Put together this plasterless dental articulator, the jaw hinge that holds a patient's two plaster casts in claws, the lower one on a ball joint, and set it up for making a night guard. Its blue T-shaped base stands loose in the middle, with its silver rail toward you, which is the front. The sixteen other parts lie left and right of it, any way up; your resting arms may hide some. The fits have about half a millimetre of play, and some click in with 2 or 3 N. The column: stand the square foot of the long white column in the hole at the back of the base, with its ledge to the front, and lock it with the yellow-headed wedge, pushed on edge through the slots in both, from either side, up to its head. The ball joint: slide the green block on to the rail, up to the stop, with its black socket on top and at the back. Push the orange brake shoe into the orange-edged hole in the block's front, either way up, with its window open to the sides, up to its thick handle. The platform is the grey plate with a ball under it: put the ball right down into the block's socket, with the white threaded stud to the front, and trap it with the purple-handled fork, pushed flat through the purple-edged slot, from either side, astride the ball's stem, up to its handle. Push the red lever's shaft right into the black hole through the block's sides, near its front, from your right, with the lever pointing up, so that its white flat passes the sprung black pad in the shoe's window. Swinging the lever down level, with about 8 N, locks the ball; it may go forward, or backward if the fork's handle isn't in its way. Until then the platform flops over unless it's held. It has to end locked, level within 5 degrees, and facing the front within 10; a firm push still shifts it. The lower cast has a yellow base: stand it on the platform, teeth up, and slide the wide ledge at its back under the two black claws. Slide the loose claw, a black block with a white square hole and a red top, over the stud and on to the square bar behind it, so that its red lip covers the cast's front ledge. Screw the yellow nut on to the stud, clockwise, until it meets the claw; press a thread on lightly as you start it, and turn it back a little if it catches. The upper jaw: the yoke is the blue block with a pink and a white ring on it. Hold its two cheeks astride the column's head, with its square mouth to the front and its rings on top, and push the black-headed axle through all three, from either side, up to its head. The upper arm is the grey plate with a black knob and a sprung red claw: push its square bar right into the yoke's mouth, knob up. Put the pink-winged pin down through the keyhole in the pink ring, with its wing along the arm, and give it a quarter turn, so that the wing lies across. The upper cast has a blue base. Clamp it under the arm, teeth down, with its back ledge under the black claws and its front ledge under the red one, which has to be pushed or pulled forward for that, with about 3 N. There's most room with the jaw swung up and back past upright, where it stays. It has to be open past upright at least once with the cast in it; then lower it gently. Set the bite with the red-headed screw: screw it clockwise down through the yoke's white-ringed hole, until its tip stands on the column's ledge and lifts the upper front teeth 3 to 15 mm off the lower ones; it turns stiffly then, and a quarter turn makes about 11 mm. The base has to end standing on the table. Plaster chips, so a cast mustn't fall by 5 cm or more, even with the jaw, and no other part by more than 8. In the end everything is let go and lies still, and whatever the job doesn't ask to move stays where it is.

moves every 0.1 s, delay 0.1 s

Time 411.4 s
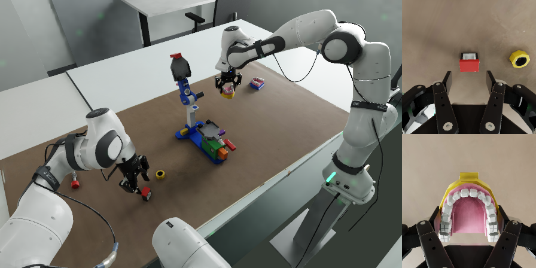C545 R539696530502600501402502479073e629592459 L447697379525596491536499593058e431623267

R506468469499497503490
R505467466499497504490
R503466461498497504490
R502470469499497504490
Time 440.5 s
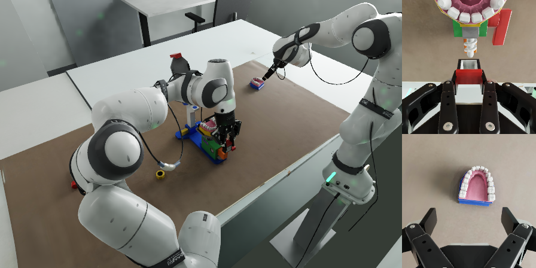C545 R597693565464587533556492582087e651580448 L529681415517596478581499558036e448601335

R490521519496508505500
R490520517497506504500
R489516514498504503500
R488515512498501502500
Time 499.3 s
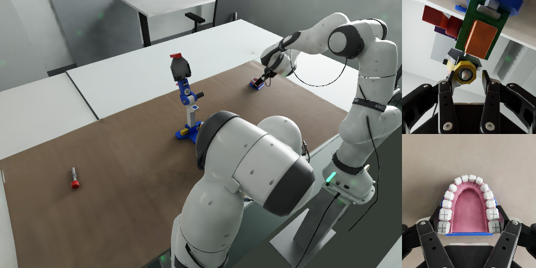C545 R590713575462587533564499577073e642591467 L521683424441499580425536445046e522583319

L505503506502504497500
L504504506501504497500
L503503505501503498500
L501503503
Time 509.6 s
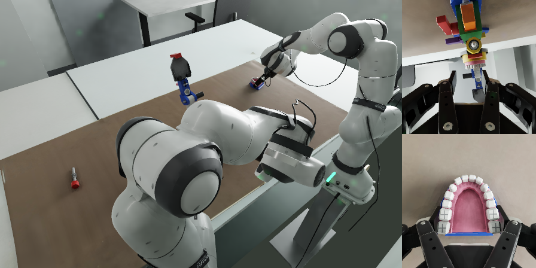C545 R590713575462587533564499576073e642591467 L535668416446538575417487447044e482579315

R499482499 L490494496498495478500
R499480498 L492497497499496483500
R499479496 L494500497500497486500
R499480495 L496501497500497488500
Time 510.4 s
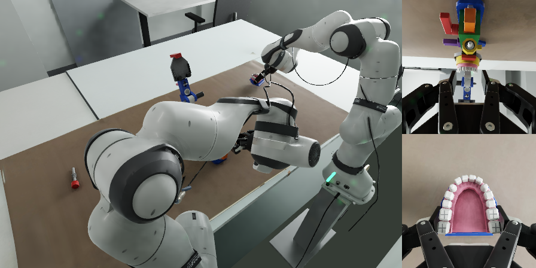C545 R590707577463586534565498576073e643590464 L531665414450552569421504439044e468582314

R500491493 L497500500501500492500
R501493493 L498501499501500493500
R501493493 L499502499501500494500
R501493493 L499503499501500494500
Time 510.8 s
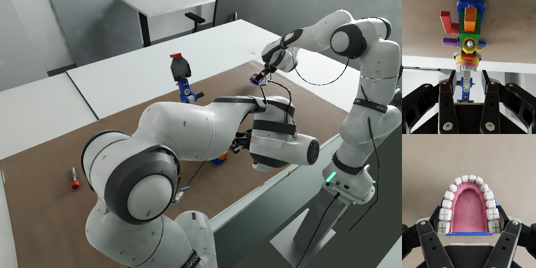C545 R589706577463586534565498576073e643589464 L530664415450553568421506439044e467583314

R501493494 L499503499501500494500
R501495494 L498502499501500495500
R501498495 L498501498500500496500
R501500497 L498501499
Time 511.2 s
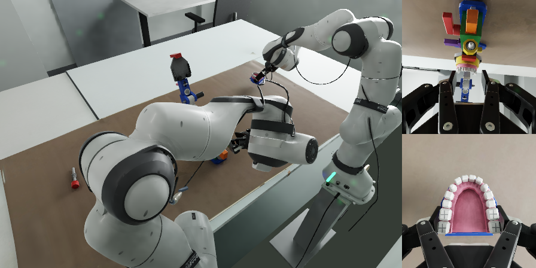C545 R589704576462587533564499576073e643588463 L530665414452555568422509438044e465583314

R501502498
R500502500
hold
R499500502 L501499502
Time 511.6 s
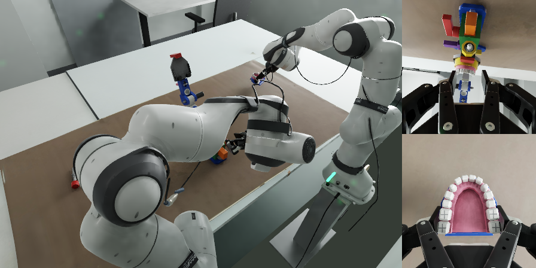C545 R590704575462587532564500577073e644588462 L530665414453557568422510438044e463584313

R499500502 L501498503
R499500502 L501498503
R499500502 L501498502
R499500502 L501499502
R499500502
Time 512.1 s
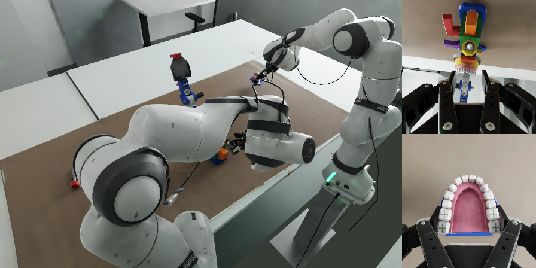C545 R590704574462587532564500577073e644588462 L530665414454557568422511438044e463584313

R499500502
R500500502
R496487497 L496498500500497496500
R492473491 L491496499499494491500
R490465488500501501490 L488494498498493488500
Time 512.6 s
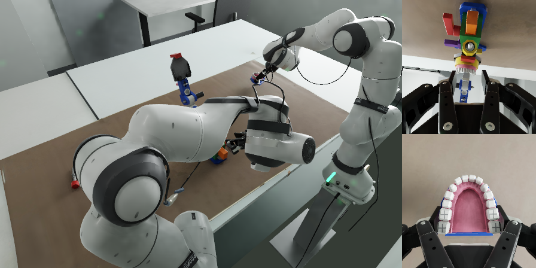C545 R589704575463587532564499576073e644587461 L530665414453556568423512438044e462584313

R488458480 L484493496496492484500
R490457474 L481493493495491481500
R492459471 L481493491494490480500
R492461468 L480495490493490480500
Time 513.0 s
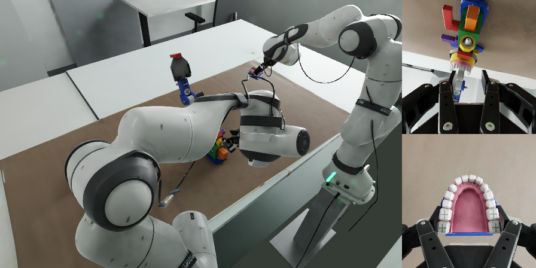C545 R585693573462586534565499576073e645584456 L526663415454559566428518433044e459586312

R491462466498501500490 L480496489493490480500
R490464467 L480497489493490480500
R489465466 L479497489493489480508
R488466465 L479497489492489480508
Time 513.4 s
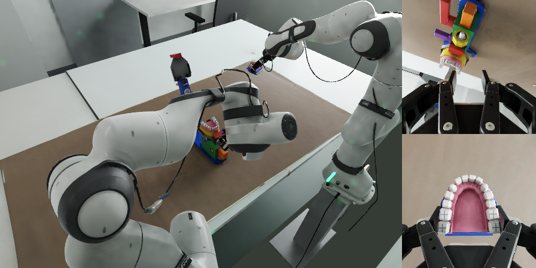C545 R579680565462586534566500575073e649580446 L518661414458569559440527425044e449591308

R488467466 L479497489492489481508
R487468465498500500490 L478497489492488482500
R486468464 L477498488492488482500
R485470464499501501490 L477498488493488483500
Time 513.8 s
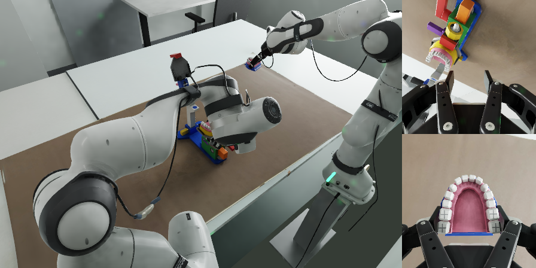C545 R574669556462586533566500575073e652577438 L511661413463578551454532417052e443596304

R484470463 L476498488492488483500
R483471462 L475498487492487483500
R483473463 L476498487492488483500
R483473463 L475498487492487483500
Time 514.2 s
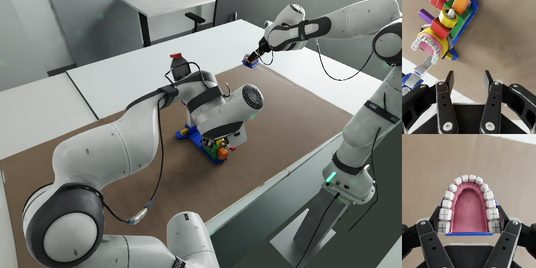C545 R568660547462586533567501574073e655576431 L503661412467584543469533411052e438600300

R483473463499500500490 L475498487491487483500
R483474464 L475499487491488484500
R482475463 L475499487491488484500
R480474463499501500490 L475499487491487484500
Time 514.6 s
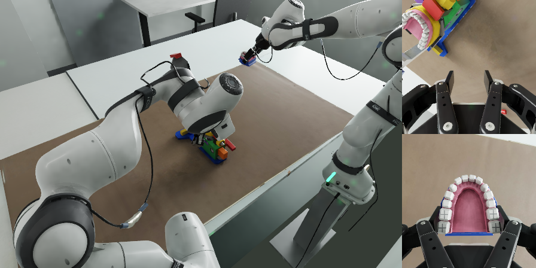C545 R561652537462586533568502574073e658575425 L494661411472590534485531406052e434604297

R479475464 L476499487491487484500
R478475465 L476499487491487484500
R477474465 L476499488491487485500
R477475467 L477499488491487485500
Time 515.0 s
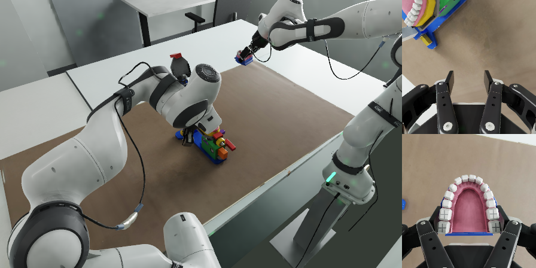C545 R554644527462586533568502573073e660575420 L484661410478594524502525403052e432607294

R477475466 L477499488491487485500
R476476466499500499490 L476499488490487485500
R476477467 L477499488490487486500
R475477466499501500490 L477499488490487486500
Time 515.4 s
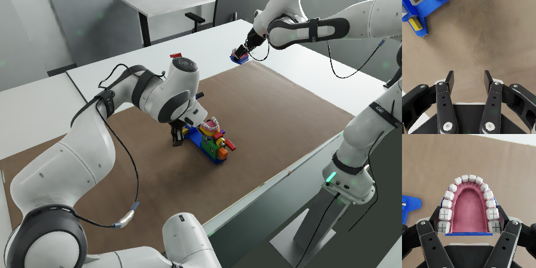C545 R547638516462586533569503573073e660575417 L474662409484598515519518403052e431609292

R474477466 L477499489490487486500
R475478467 L478499489490487486500
R474478466 L477499490490487487500
R473478466 L477499490490487487500
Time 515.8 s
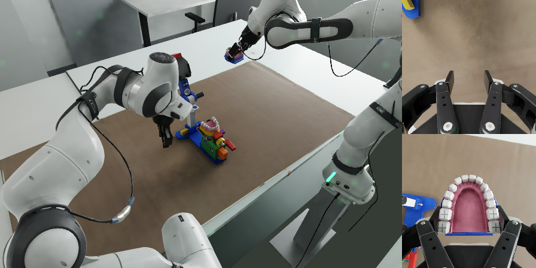C545 R538631506462586533569504572073e660575416 L464663407490599505534508406052e431610291

R473479467 L478499490489487488500
R472480467499500500490 L476499490491486490500
R470481467 L473499491492485491500
R469482468 L472499491493485493500
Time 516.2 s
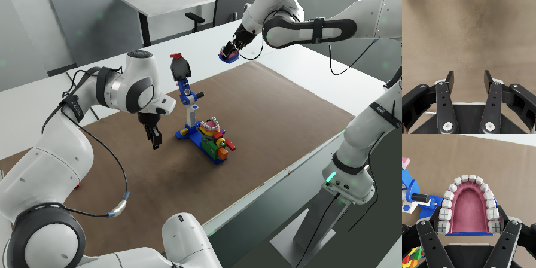C545 R531625496462586533570504571073e659575414 L455664406497600497548499412052e430611292

R466483468499500499490 L470500491495484494500
R464484469 L468501490496483495500
R462486470 L468502490496483496500
R460487470501500502490 L465504490497483497500
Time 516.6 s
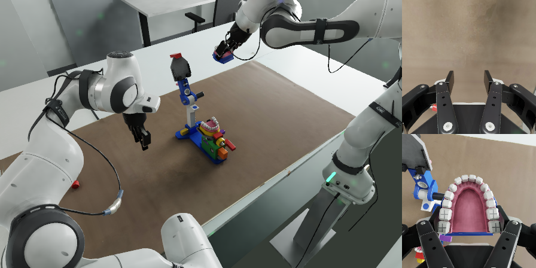C545 R524619485462586535571503570073e657575414 L444666404501600494563495423052e429612290

R459487470503501505490 L462505491497482498500
R463490474504501505490 L466505493498484499500
R464490474507501508490 L463506495498483499500
R463491475510501510490 L461508496499482500500
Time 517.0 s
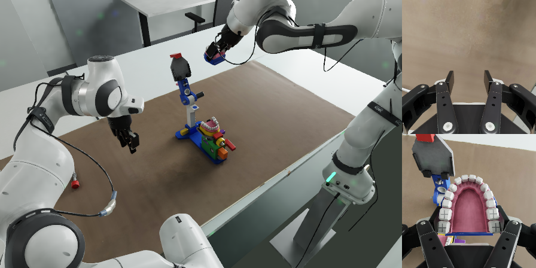C545 R514616476460583540573502569073e654575416 L432668402503600492577493436052e430612288

R467493479510501510490 L465507497499484500500
R469498480511501510490 L463509497499484500500
R471501483511501510490 L461511496499482500500
R475502488510501509490 L465510497499484500500
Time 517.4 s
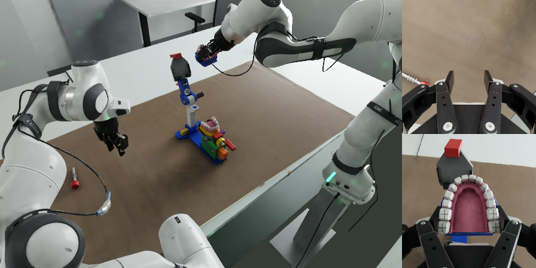C545 R506612470454574549574501567073e653576415 L422671400503600492586493450052e430612287

R477504490510501509490 L463512496499483500500
R477505493510501509490 L461513496499482500500
R480505495509500508490 L466511496499485500500
R481508496509500508490 L465514496499484500500
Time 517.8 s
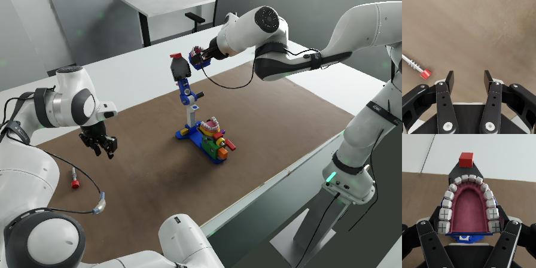C545 R499612465449561561576500564073e651576414 L409675399503600492595494470052e430612287

R482508498509500509490 L464516496499482501500
R484508499507500508490 L469514497499485500500
R485511501507500507490 L468517497499484500500
R486512503508501507490 L466519498499482500500
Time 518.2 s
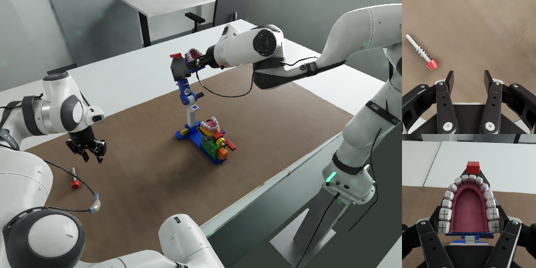C545 R496614464445550567578500563073e649576415 L400679397503600492599496485052e429612287

R488511503507500506490 L472517499499485500500
R489515505507501506490 L471520499499484500500
R490516508507501507490 L470523499499482500500
R492514508506502506490 L475520500499485499500
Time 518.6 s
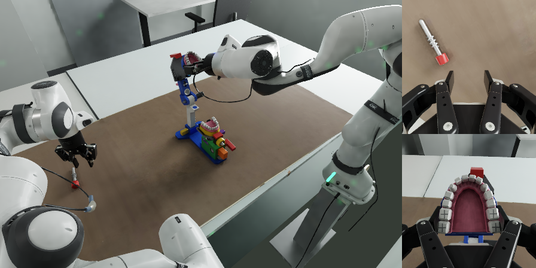C545 R492616465442538572578500562073e647577417 L388686395503600493600498506052e428614288

R492516509506502506490 L475523499499485499500
R493515510506502505490 L476523500499485499500
R494515510506502505490 L478523500499485499500e495506512
R495513508504501503490 L486517502499490499500e496504510
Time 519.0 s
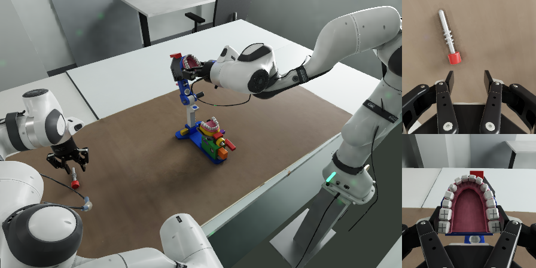C545 R490620467441528576579501561073e644577420 L380692394503600492597499524052e427615289

R496514509504501503490 L489516502499492499500
R497513510505501504490 L492513502499493499500
R498514511505502504490 L492513501499493499500
R498515510504502503490 L493513501499494499500
